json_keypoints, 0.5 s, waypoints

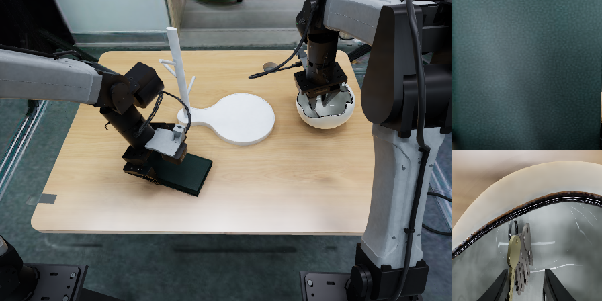R 423 -284 59, -1 -20 -98, 19 -96 20, 26. L 264 84 15, -12 -35 -93, -95 32 1, 90. Camera -60 -77 556, 56 3 -83, 3 -100 -2
{"right": {"points": [423.6, -259.6, 176.4, 418.5, -261.7, 54.3, 427.1, -306.1, 63.4]}, "left": {"points": [278.7, 125.5, 126.2, 211.4, 101.2, 15.1, 316.1, 66.3, 14.2]}}

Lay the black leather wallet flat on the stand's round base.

{"right": {"points": [423.2, -256.6, 189.7, 417.9, -258.7, 67.7, 426.5, -303.2, 76.9]}, "left": {"points": [277.1, 126.7, 155.6, 215.2, 100.5, 43.6, 312.5, 67.0, 45.0]}}
